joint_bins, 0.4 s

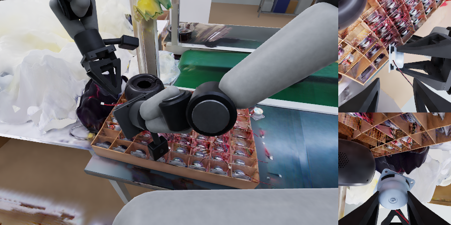R joints -112 19 -108 -128 -64 20 -39, 360 164 156, 64 52 -56, -63 77 -1, 33. L joints -94 54 -78 -95 31 69 -99, 392 196 202, -42 -36 -83, -64 -54 55, 41. Torso joints 480. Base. Camera 62 60 459, 70 0 -72, -1 -100 -1

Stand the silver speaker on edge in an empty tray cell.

128 128 128 128 127 128 130 63 135 128 131 121 137 132 145 120 128 128 128 128
